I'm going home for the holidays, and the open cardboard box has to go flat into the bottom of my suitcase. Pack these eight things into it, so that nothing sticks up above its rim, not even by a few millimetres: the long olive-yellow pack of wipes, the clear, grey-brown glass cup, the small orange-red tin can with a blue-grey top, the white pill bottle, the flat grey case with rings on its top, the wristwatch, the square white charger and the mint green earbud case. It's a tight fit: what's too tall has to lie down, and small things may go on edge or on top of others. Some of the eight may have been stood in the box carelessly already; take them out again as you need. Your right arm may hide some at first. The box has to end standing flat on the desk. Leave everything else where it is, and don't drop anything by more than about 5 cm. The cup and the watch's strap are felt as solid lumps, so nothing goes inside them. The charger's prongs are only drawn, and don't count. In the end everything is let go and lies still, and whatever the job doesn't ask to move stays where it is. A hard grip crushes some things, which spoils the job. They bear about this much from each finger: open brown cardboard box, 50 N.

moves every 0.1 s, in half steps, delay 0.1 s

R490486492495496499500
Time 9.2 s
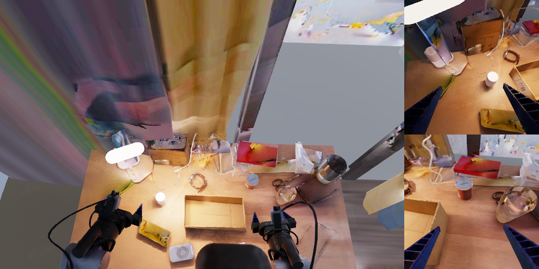C563 R568798317491557582599498512103e577756196 L433769321523558578596501471104e411744205

R479472485487494498500
R470452485487490498500e544504527
R466446483486488497500e557504540
R480464491493492497500
R490482503
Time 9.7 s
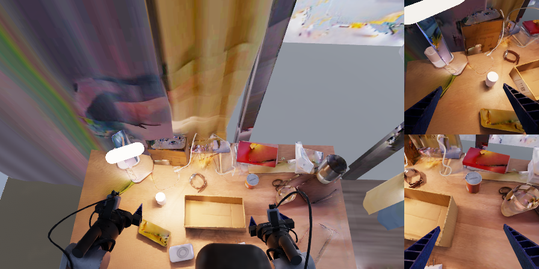C563 R562790312487566574598499519103e584757200 L433769321523558578596501471104e411744205

hold
hold
R489502502499498503500e501502506
R455506504495494510500e504508521
R412512504490486518500e504516545
R370516502484480524500e503522563
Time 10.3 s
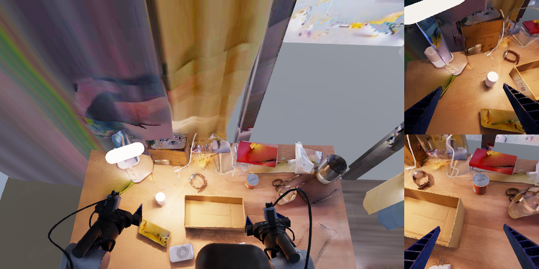C563 R553791312479568570597507523103e585759207 L433769321523558578596501471104e411744205

R343520488479474527500e502522581
R325518470473466525500e499520594
R327520446468462517500e497516607
R342522428466458506500e494508618
R370530408464456494500e490498623
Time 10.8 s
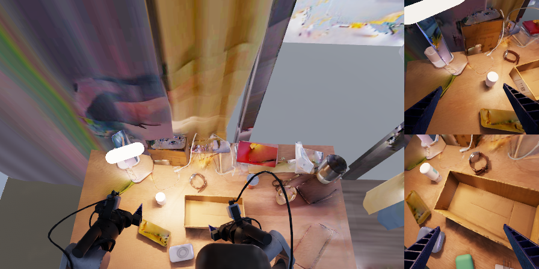C563 R515796303451575544585532541103e584762227 L433769321523558578596501471104e411744205

R412540401464458480500e487486625
R455546403469462468500e485476619
R500550418477468458500e485468610
R535548439483474452500e483462599
R561542461491480450500e483458588
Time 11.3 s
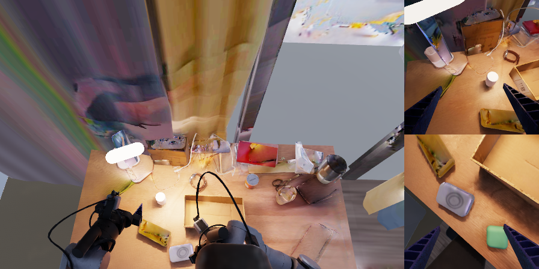C563 R502808277468595502577525559103e580757257 L433769321523558578596501471104e411744205

R573534482497486453500e485458575
R572524496500490458500e487462559
R560514506501494467500e486470543
R536506509502496480500e492482526
R515502505502498492500e496492509
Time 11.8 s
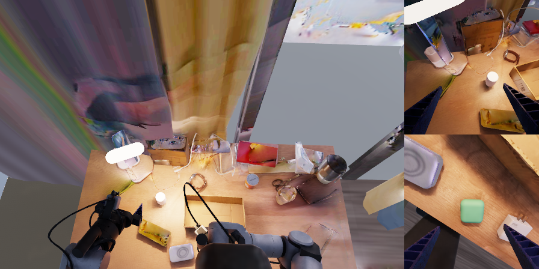C563 R517813276499600500576501565103e577750271 L433769321523558578596501471104e411744205

R504500502
hold
hold
hold
R493512497500510500471
R488526491500520500471
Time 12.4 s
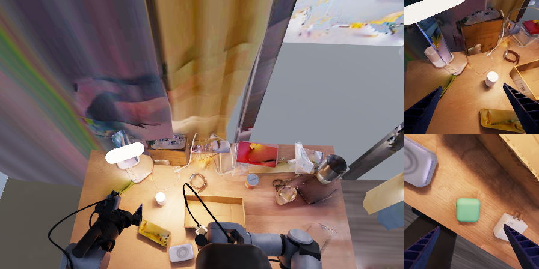C563 R517814276500600501578500563092e577749272 L433769321523558578596501471104e411744205

R491538489498514501483e498494508
R499542494e504484519
R506542506
R503542501
R502530499499500498488
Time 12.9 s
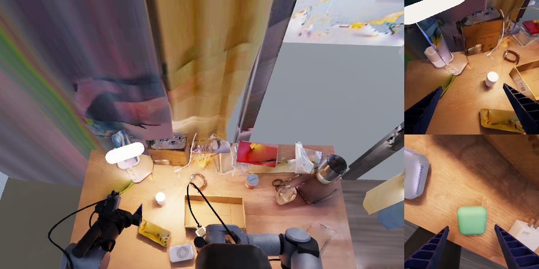C563 R516824275499600500582500558075e577748273 L433769321523558578596501471104e411744205

R502518496499500498488e498488513
R501508497500500500460e500484519
R504504502502498499460
R503502501500500500460
R502502499500500500460
